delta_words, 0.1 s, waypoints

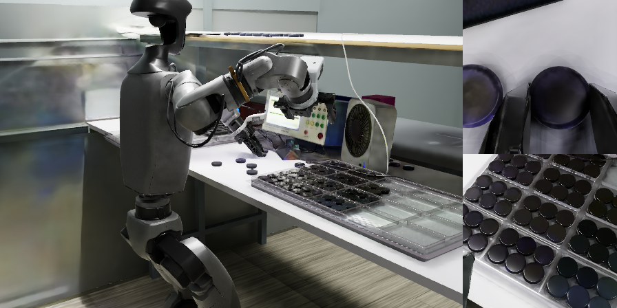R 166 182 991, 35 61 71, 89 2 -46, 82. L 92 379 1470, 65 75 -13, -18 -1 -98, 28. Camera 390, 0 25 97, 100 0 0

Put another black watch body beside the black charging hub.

R right 0 L up 1 open 13
